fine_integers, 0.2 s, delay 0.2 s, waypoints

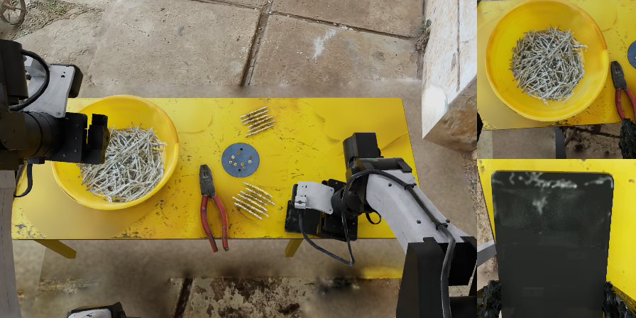R 262 -159 22, -1 25 -97, 100 -8 -3, 69. L 272 269 306, 47 -2 -88, -2 -100 1, 94. Camera 1 1 854, 42 3 -91, 8 -100 0
26185,-15850,2198,-21664,-19826,-2408,6850,27187,26900,30580,30326,-277,7664,9400

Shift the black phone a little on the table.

26748,-15668,2062,-21413,-20120,-2818,2782,27183,26896,30589,30324,-279,7668,9400
